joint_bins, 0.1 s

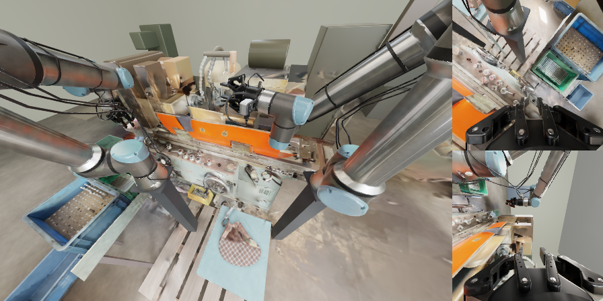R joints 142 -88 142 -234 -88 90, 200 56 687, 58 81 0, 0 0 100, 44. L joints 106 -112 133 -111 -90 -6, 261 646 470, 1 0 -100, -36 93 0, 34. Camera -337 0 881, 70 8 -71, 7 -100 -4

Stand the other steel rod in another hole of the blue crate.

128 128 128 128 128 128 127 112 130 122 133 128 121 99
